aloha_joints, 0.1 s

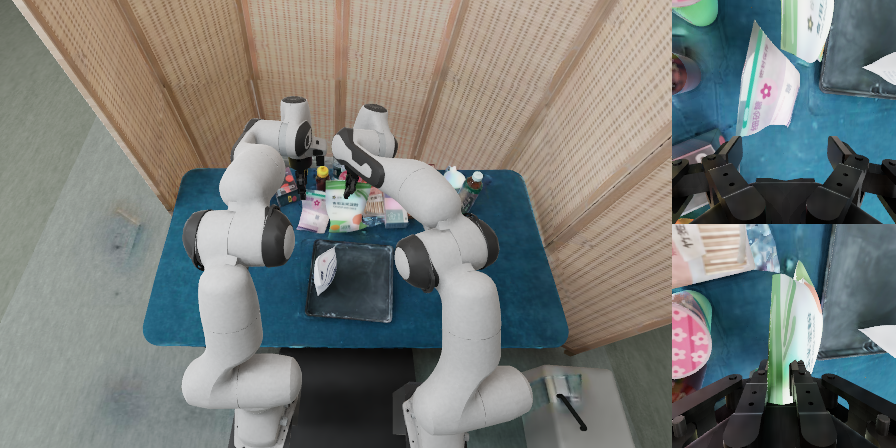R joints 16 42 6 -73 12 105 61, 636 53 175, -24 20 -95, -97 -4 24, 11. L joints 5 31 -10 -88 2 105 34, 633 203 183, -24 -4 -97, -97 -9 24, 77. Camera -88 47 1193, 51 3 -86, 7 -100 1
[0.091, 0.548, -0.182, -1.529, 0.034, 1.833, 0.598, 0.90, 0.281, 0.726, 0.106, -1.276, 0.216, 1.836, 1.066, 0.13]

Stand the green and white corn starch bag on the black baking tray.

[0.089, 0.674, -0.196, -1.344, 0.049, 1.735, 0.706, 0.90, 0.281, 0.727, 0.107, -1.274, 0.216, 1.835, 1.067, 0.00]
